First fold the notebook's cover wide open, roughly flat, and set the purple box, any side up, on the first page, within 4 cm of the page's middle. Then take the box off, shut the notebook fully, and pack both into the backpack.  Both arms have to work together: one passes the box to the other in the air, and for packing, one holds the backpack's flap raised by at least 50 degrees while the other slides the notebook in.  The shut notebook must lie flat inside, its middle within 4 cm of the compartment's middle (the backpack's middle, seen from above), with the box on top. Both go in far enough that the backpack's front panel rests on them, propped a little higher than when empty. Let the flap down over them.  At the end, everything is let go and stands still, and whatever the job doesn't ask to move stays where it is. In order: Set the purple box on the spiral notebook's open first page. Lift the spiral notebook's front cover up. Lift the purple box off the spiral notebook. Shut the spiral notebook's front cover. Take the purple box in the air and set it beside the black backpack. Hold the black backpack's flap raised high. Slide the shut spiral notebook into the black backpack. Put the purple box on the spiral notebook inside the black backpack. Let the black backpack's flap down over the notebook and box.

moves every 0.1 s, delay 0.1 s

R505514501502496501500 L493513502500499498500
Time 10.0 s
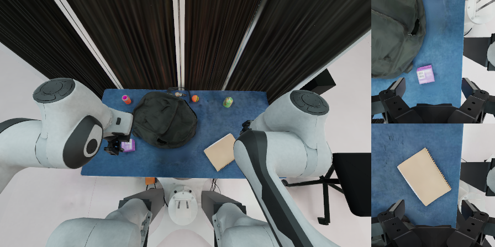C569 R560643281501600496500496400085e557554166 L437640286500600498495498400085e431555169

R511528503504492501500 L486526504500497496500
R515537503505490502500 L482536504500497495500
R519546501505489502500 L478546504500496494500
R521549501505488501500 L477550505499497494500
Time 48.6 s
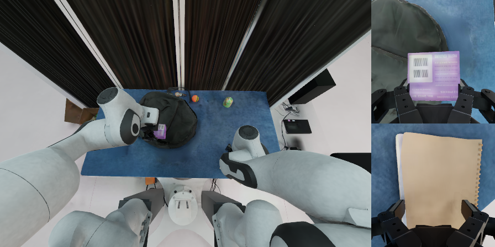C569 R576705276520597484577475441085e552549222 L463670304526597499493500400058e431546207

hold
hold
hold
R501499502
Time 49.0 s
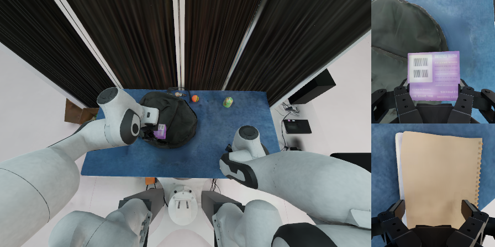C569 R576705276520597484577475441085e552549222 L463670304526597499493500400058e431546207

R501499502
R501500502
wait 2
R501500502
R501500502
R502499502
R502499502
R502499502
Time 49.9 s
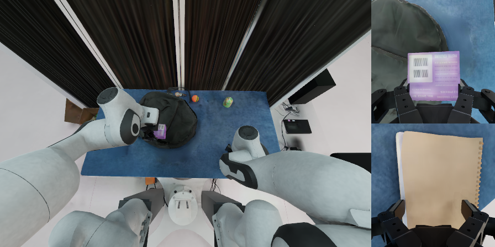C569 R576705276520597484577475441085e552549222 L463670304526597499493500400058e431546207

R502499502
R502499502
R502499502
R502499502
R501499502
R501499502
R500499502
R500499502
R499500502
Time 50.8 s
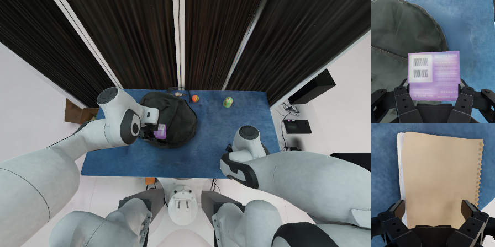C569 R576705276520597484576474441085e553549222 L463670304526597499493500400058e431546207

R499500502
R498500502
R499501502
R499503501
R499504501
R500504502
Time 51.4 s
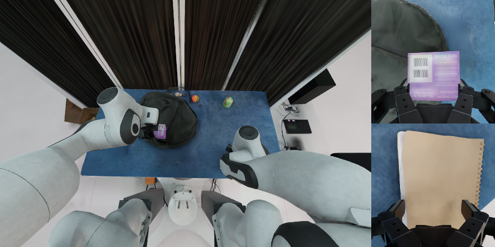C569 R576706275520597483577474441085e553550222 L463670304526597499493500400058e431546207

R501503503
R502502502
R503501501
R504500500
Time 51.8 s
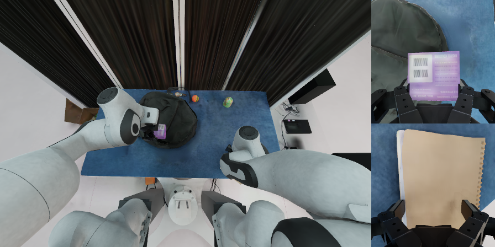C569 R576706275520597483576474441085e553550223 L463670304526597499493500400058e431546207

R505499499
R505498498500499499500
R503496497499499498500
R501494496498499498500
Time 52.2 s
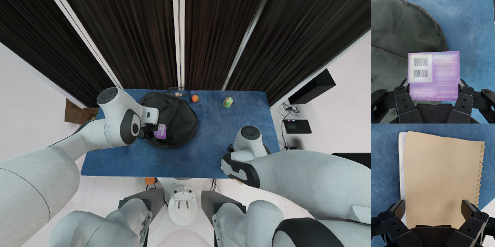C569 R578705276520597484576474440085e553550222 L463670304526597499493500400058e431546207

R499492495497499496500e489498491
R499490496496499495500
R499487498495499493500
R501484500494499490500
